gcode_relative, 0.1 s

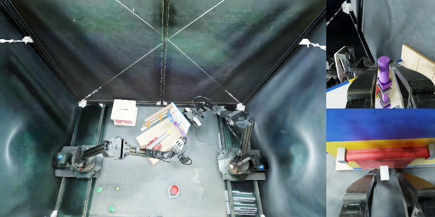R 252 -152 46, -41 60 -69, 83 56 0, 26. L 155 -165 67, 59 -69 -42, -24 35 -91, 18. Camera -209 9 1248, 44 -1 -90, 2 -100 2

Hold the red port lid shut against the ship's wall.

T1 G91 G1 X0.0 Y0.0 Z0.0 A0.0 B0.0 C0.0 S26.4
T2 G91 G1 X-0.7 Y-0.2 Z0.7 A0.0 B0.0 C0.0 S12.3
